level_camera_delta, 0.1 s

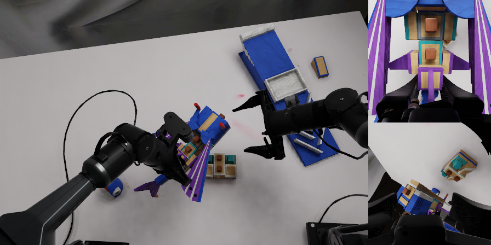R 82 669 281, -78 61 13, 24 48 -84, 96. L -89 696 205, 28 96 7, 67 -14 -73, 31. Camera 843, -9 91 41, 99 10 0

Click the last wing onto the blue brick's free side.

R504492500501502501501 L496505519516507516469
